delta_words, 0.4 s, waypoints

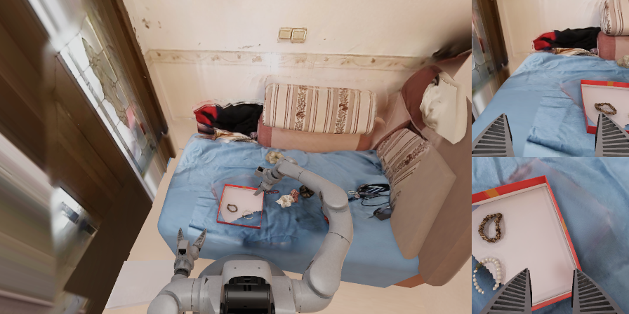R 118 1171 743, -33 93 17, 46 0 89, 59. L -236 1096 457, 1 38 93, 100 1 -2, 119. Camera 1273, -1 75 66, 100 2 0

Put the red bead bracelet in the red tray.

R right 81 down 24 away 42 ccw 6 open 1
